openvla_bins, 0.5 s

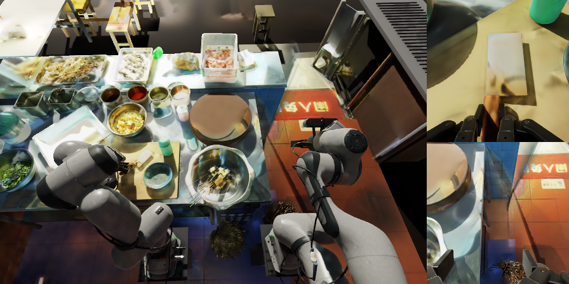R 399 9 983, -2 3 100, 100 0 2, 89. L -498 138 1309, 33 6 94, 81 49 -32, 24. Camera 1249, 0 -50 -87

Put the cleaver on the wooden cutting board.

128 128 128 128 128 128 255 128 130 131 127 127 128 0
